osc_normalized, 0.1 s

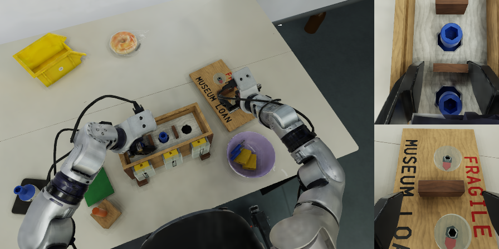R 416 -253 60, 80 12 -59, 17 -99 3, 82. L 329 21 100, 7 -60 -80, -100 -6 -4, 45. Camera 82 8 688, 40 -14 -91, -34 -94 0

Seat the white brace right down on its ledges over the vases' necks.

[0.000, 0.000, 0.000, 0.000, 0.000, 0.000, -1.00, 0.004, 0.003, 0.021, 0.000, 0.000, 0.000, -0.11]
